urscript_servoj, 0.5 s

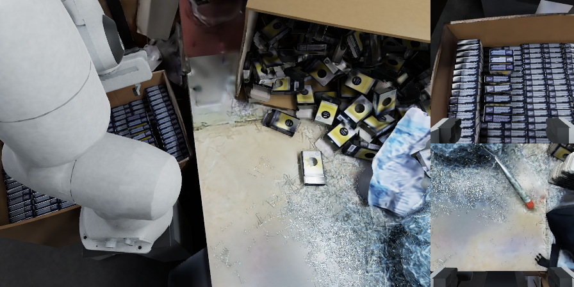R joints -1 -37 0 -160 -1 120 44, 322 -186 292, -4 -1 -100, 1 -100 1, 78. L joints 66 7 29 -162 -12 154 -131, -41 490 64, 5 -23 -97, -98 -22 0, 76. Camera 153 12 749, 6 41 -91, 99 -14 0
servoj([-0.0126, -0.6490, -0.0047, -2.7849, -0.0148, 2.0965, 0.7730]) # right
rq_move(0) # right
servoj([1.1564, 0.1215, 0.5069, -2.8202, -0.2083, 2.6795, -2.2875]) # left
rq_move(7) # left

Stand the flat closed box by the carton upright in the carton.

halt
